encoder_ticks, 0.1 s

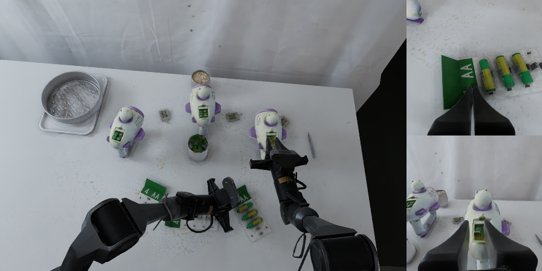R joints 13 106 -36 -1 -51 4, 448 -207 160, 96 19 -21, 19 -98 -3, 23. L joints -52 122 -65 56 -15 -43, 293 -112 13, 27 -64 -72, -92 -40 0, 0. Camera 14 -20 1003, 46 2 -89, 9 -100 2
2191,3249,1636,2042,1473,2089,23,1454,3442,1310,2686,1883,1559,0

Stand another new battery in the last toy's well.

2220,3100,1703,2068,1696,2223,22,1451,3446,1302,2749,1901,1498,0
